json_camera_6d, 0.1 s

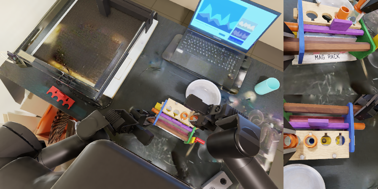R 228 103 742, -21 15 97, 49 -84 24, 26. L 37 112 806, 63 6 77, -42 86 28, 31. Camera 899, 0 -28 -96
{"right": {"position": [0.228, 0.103, 0.742], "rotation": [-0.848, -0.519, -0.108, 0.485, -0.842, 0.237], "gripper": 0.026}, "left": {"position": [0.037, 0.112, 0.806], "rotation": [0.652, 0.502, -0.569, -0.420, 0.863, 0.280], "gripper": 0.031}}

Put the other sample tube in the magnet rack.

{"right": {"position": [0.228, 0.104, 0.746], "rotation": [-0.847, -0.521, -0.109, 0.487, -0.841, 0.237], "gripper": 0.000}, "left": {"position": [0.037, 0.112, 0.806], "rotation": [0.653, 0.501, -0.568, -0.420, 0.863, 0.279], "gripper": 0.000}}
